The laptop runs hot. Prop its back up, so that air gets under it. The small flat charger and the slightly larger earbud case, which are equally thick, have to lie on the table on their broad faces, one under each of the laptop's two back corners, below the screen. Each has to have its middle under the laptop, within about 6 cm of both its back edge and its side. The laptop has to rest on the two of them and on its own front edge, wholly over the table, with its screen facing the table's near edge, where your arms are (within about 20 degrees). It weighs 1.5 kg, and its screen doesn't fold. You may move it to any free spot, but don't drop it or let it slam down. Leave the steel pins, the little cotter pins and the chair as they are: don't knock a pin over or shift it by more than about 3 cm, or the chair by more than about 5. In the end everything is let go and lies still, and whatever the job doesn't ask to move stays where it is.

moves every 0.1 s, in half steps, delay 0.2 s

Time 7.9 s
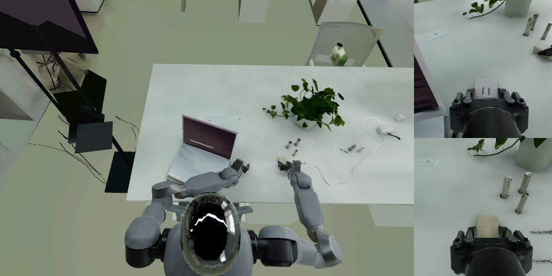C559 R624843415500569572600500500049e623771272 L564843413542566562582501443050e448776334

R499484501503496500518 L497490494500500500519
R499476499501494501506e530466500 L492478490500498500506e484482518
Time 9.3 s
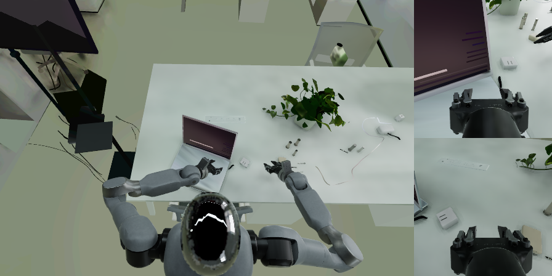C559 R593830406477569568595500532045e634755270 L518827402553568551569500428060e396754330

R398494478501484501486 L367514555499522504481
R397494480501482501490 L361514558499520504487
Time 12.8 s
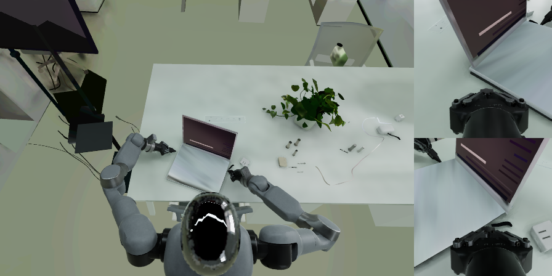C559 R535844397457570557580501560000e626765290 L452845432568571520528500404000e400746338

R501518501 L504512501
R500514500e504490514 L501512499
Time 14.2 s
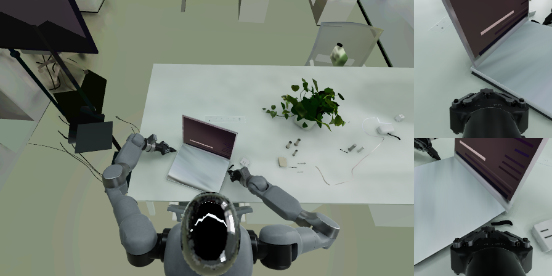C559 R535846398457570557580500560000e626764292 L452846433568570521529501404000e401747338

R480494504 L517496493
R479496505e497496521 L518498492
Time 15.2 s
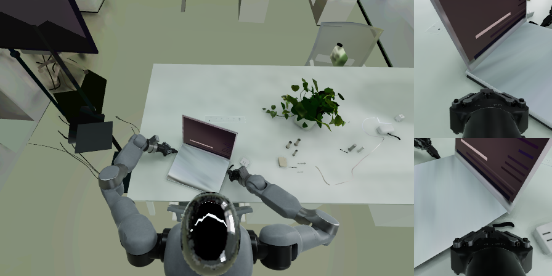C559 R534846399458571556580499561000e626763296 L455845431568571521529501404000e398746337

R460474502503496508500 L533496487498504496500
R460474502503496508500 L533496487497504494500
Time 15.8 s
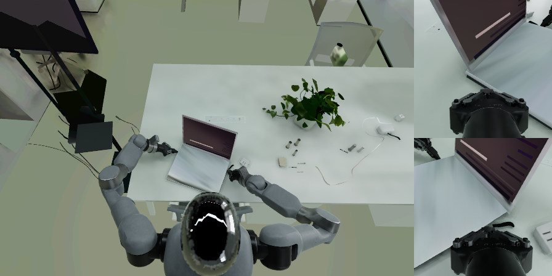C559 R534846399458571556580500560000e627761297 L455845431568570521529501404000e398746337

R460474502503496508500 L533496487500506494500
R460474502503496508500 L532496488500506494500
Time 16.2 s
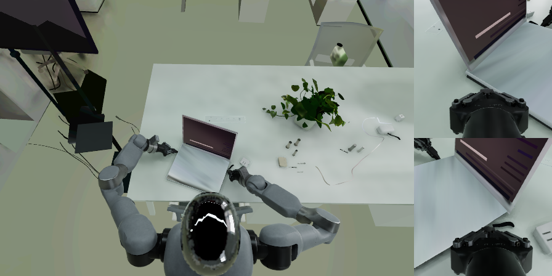C559 R534846399458571556580500560000e627761297 L455845431568571521529501404000e398746337

R460474502503496508500 L533496487497504494500
R460474502503496508500 L532496488500504494500
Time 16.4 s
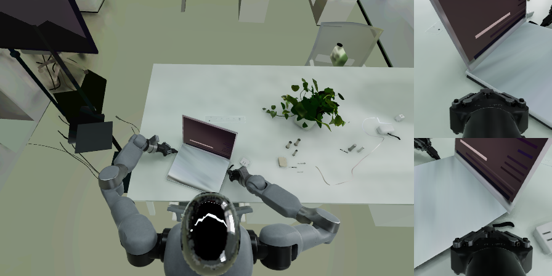C559 R534846399458571556580500560000e627761297 L455845431568571521529501404000e398746337

R460474502503496508500 L533496487500506494500
R460474502503494508500 L533496487500506494500
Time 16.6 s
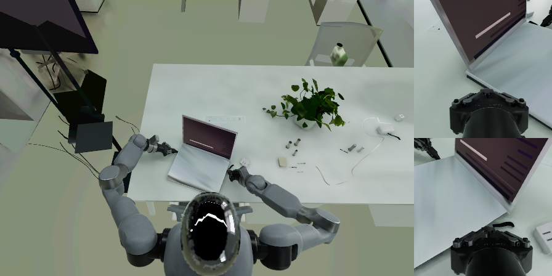C559 R534846399458571556580500560000e627761297 L455845431568571521529500404000e398746337

R460474502503494508500 L532496488498506496500
R460474502503496508500 L532496488498506496500
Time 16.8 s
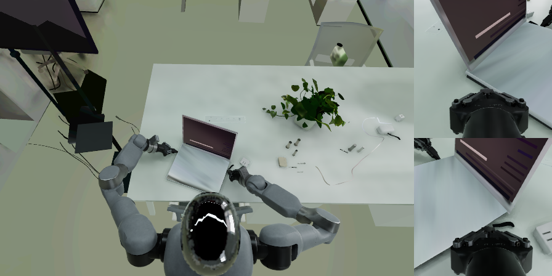C559 R534846399458571556580500560000e627761297 L455845431568571521529501404000e398746337

R460474502503496508500 L532496488500504494500
R460474502503496508500 L533496487500504494500
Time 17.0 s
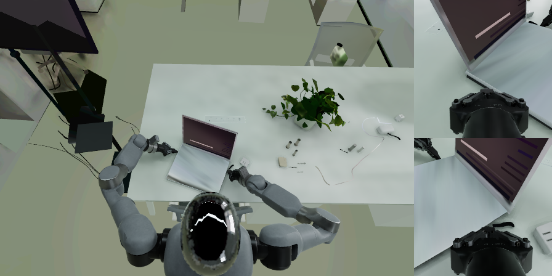C559 R534846399457571556580500561000e627761297 L455845431568571521529501404000e398746337

R460474502505496507500 L533496487500504494500
R460474502505496507500 L533496487497506494500
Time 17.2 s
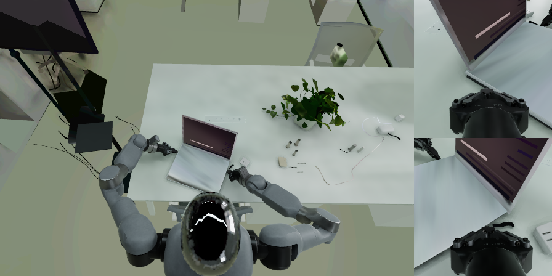C559 R534846399457571556580500561000e627761297 L455845431568571521529501404000e398746337

R460474502503496508500 L533496487497506494500
R460474502503496508500 L532496488498504496500
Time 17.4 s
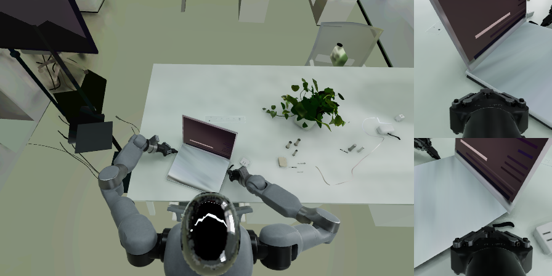C559 R534846399458571556580499560000e627761297 L455845431568571521529501404000e398746337

R460474502503496508500 L532496488500504494500
R460474502503496508500 L533496487500506494500
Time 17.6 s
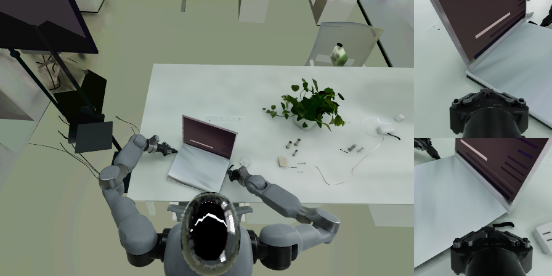C559 R534846399458571556580499560000e627761297 L455845431568571521529501404000e398746337

R460474502503496508500 L533496487500506494500
R460474502503496508500 L532496488498506496500
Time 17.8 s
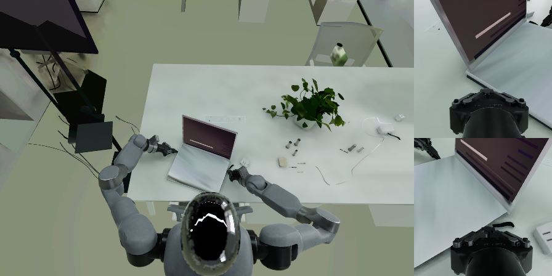C559 R534846399458571556580499560000e627761297 L455845431568571521529501404000e398746337

R460474502503496508500 L533496487498506496500
R459474501503496508500 L542494484498506493500
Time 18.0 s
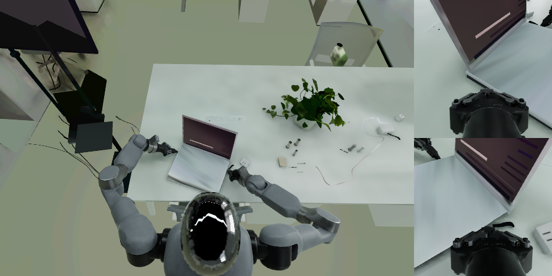C559 R534846399458571556580499560000e627761297 L455845431568571521529501404000e398746337

R453472501505494510500 L551494479500508492500
R452454503515494508500 L557474479508508488500
R452434505523494507500 L563454478518508483500
R459420501530494506500 L572434474526508480500
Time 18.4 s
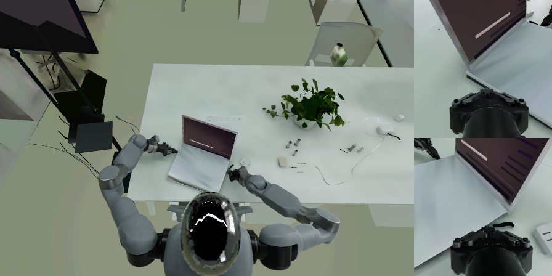C559 R534846399458571557579498561000e627761296 L455845431568570522529502404000e397746336

R466416499536492502500 L581424470530508479500
R484436494524490506500 L603440458519508482500
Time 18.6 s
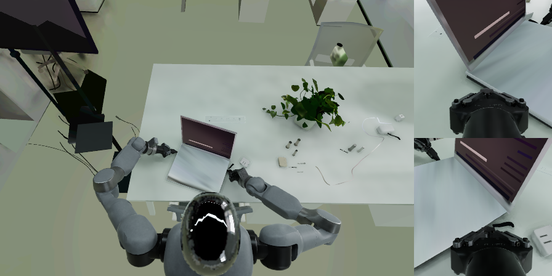C559 R534842399459567562579492560000e628761295 L455842430569567528530508405000e392745332

R501450493513486509500 L619458451511506485500
R521458503510486507500 L637466446504506487500e492518479
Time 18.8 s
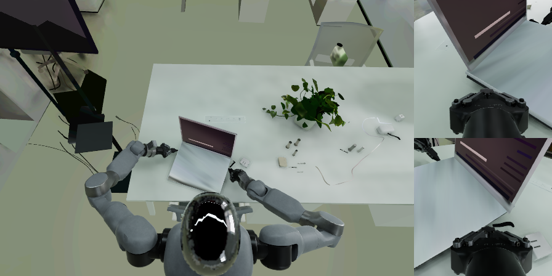C559 R536838399460562568578484560000e630758292 L457837430570562535532517407000e386744327

R526462507509486508500 L640468440501504487500e499522483
R499460510508488510500 L617466454499508486500
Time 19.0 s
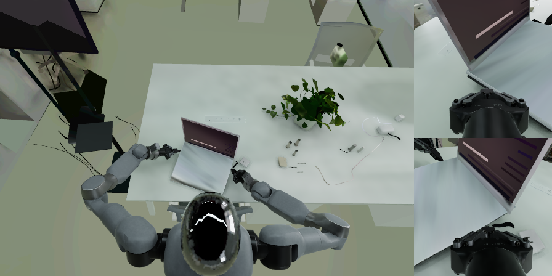C559 R541837397458561568576483563000e633754290 L462836428569561539535519408000e384744324

R501458514508488510500 L618466450499510486500
R506456511508484512500 L624468452501504487500
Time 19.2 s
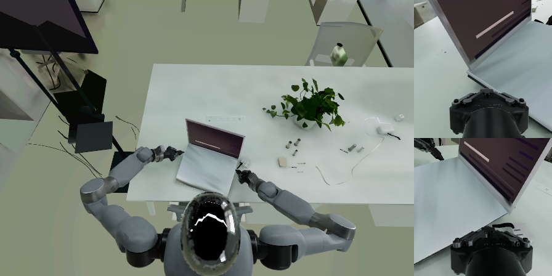C559 R548838397457561567574482565000e636750288 L468836425568561541537519409000e383745322

R504458514508490510500 L616464451501508484500
R507460517509490508500e505492488 L620464447501508484500
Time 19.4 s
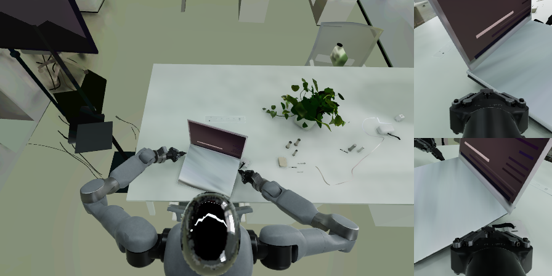C559 R552838397454561565572483567000e637748287 L471836424567561543540520410000e383746321

R498450514509482514500e505492488 L621466455501502487500
R484444521512488514500 L601468459499504489500
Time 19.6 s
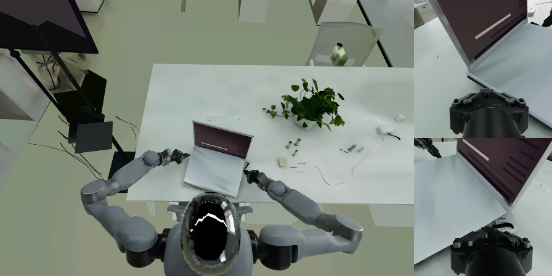C559 R559839396455562564571482568000e638745286 L478836421568560543540519411000e383747321

R502462515509490508500 L621462450499508486500e517530499
R507466507506484511500 L628466448499504486500e521538497
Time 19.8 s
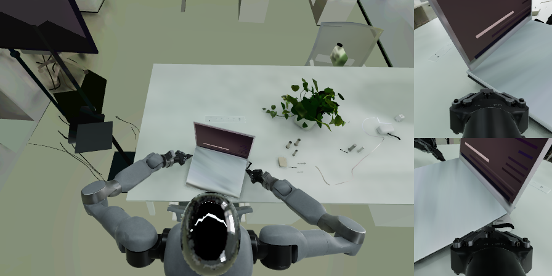C559 R563837397451561563569482570000e639744284 L481836420565560546544520412000e384748320

R499466510506488508500 L618462450501508484500
R504464517507490507500 L620460447501508484500
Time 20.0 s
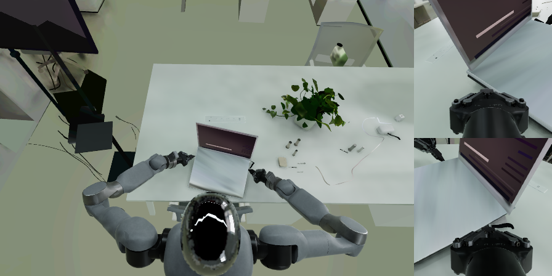C559 R567838397449560562567483572000e640742284 L485836419564561548546520413000e385750320

R503462511508484510500 L622460451501502487500
R496466513508488510500 L616458451499506486500
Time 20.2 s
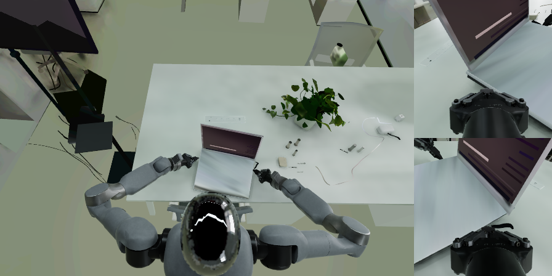C559 R573838397449561561566482573000e641740283 L491836416564560548547519414000e386752320

R504466520509490508500 L622458445499508483500
R501464514508484512500 L621462450501502484500
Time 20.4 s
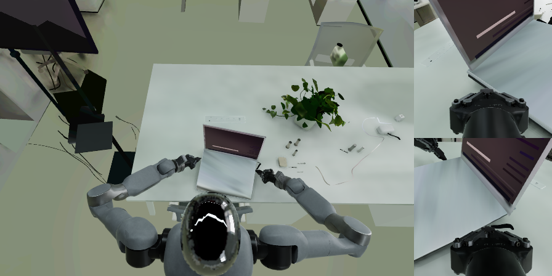C559 R578838397447561559564482575000e641739283 L496836415562560550550520416000e387754320

R494468513508488510500 L612460450499506486500
R502468518507490507500 L619458443498508485500
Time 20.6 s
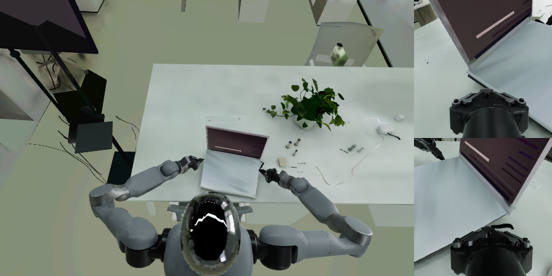C559 R583838397445561558562483577000e641739283 L500836414560560553552520417000e389756320

R497462516509484511500e493518505 L618458450499502486500e538544499
R477458520511486512500e493520505 L597464458501504487500e532538497
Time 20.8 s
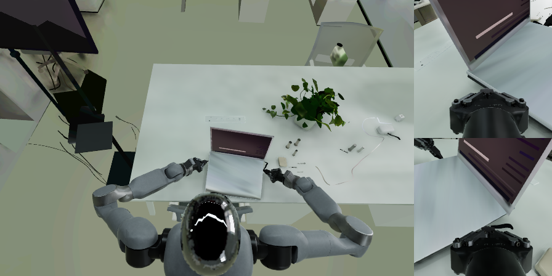C559 R590839397446562557561482577000e641738283 L506836410561560553553519417000e391758321

R494472516508490510500 L611458455501506484500
R500476508505484510500 L617460454501502487500
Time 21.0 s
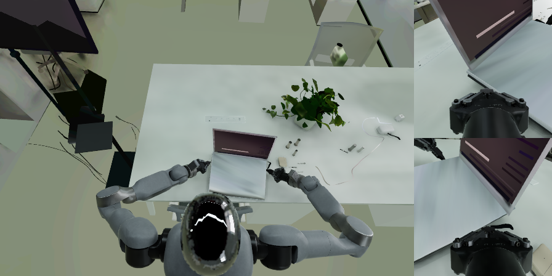C559 R594837398444561556559482579000e641739283 L511836409559560554555519419000e394762320

R492476515505488510500 L608458455499506486500
R498474520508492510500 L611456457499508483500
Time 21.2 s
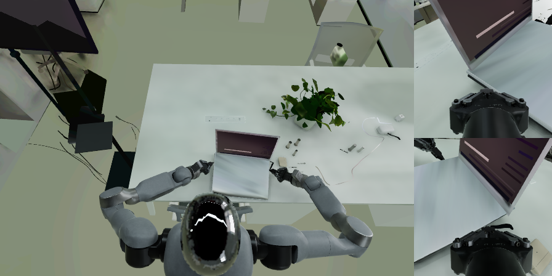C559 R599838397443561554557482580000e641739283 L515836408557560556557520420000e397764321

R501476514508488510500 L611460466499506486500
R495478514506492508500 L604460465499508486500
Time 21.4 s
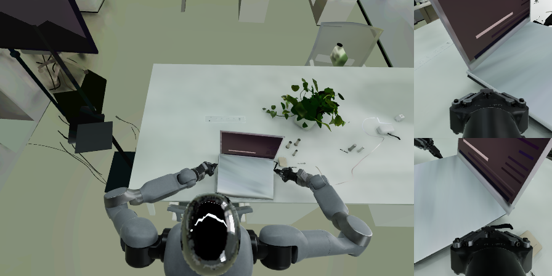C559 R604838397442562554556482581000e641740284 L520836406557560556558520421000e400767321

R497476519508494510500 L606460466499508486500
R501478514506490511500 L609466474499506489500
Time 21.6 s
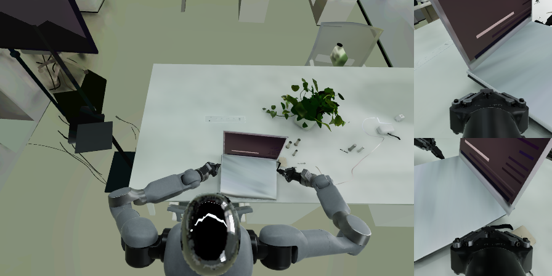C559 R610838397442562553555482581000e640740285 L526836405557560557558519421000e404769322

R497482516506492508500 L605464470499508486500e547508526
R501482520506494508500e486528512 L603460469499510486500e545504527
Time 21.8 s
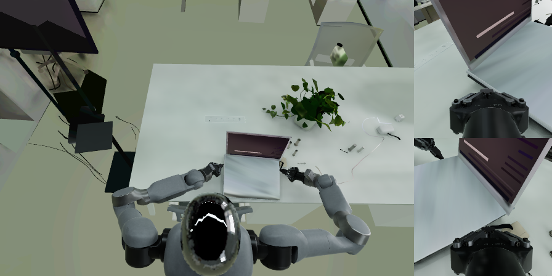C559 R615837397441561553555482582000e640741285 L530836405556560557559520422000e407771324

R504482517508492510500e483534519 L606462477501508487500
R498484517508494510500 L599460476501508487500
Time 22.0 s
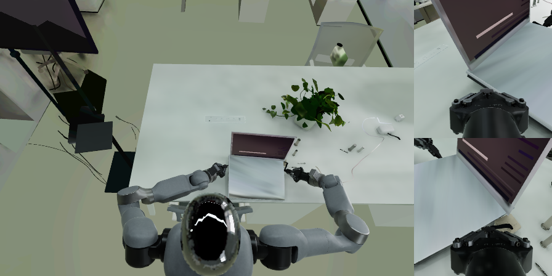C559 R621838397442562553555482582000e639742286 L536836404557560557559519421000e412772326

R497486516505494507500 L595462472499508489500
R490484520506492508500 L588466477499506489500
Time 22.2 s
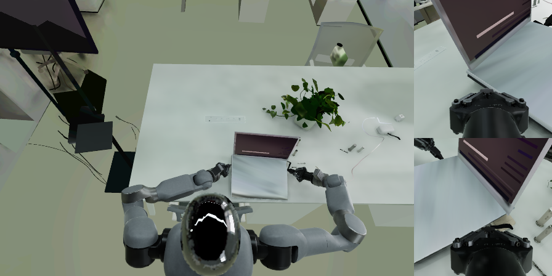C559 R626837397442561553555481582000e638744288 L542835404557559557559519421000e416773327

R488484522506494508500 L587460476499508486500e538494526
R484488521505494507500 L579464475498508487500e533488529
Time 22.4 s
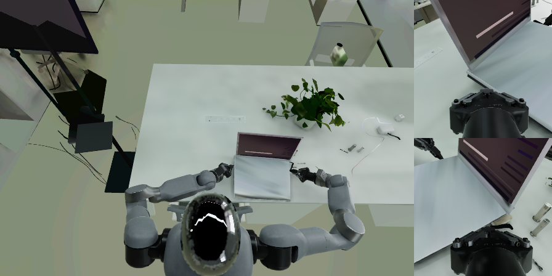C559 R630838397441562553555482582000e638746289 L546836404557560557559519421000e419773329

R478490521503494508500 L574464481499508489500
R473488521505494507500 L570464479498508487500
